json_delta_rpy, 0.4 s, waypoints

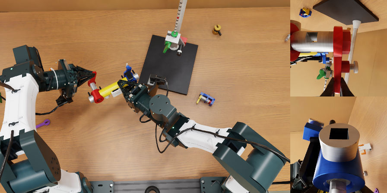R 327 107 183, 68 72 -15, -11 -9 -99, 28. L 354 201 216, 32 -84 -43, 89 42 -16, 7. Camera 34 43 928, 32 -1 -95, -3 -100 0

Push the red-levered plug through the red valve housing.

{"right": {"grip": 0.00}, "left": {"position": {"x": 0.8, "y": 1.9, "z": 3.4}, "rotation": {"roll": 0.2, "pitch": -1.3, "yaw": 0.6}, "grip": 0.00}}
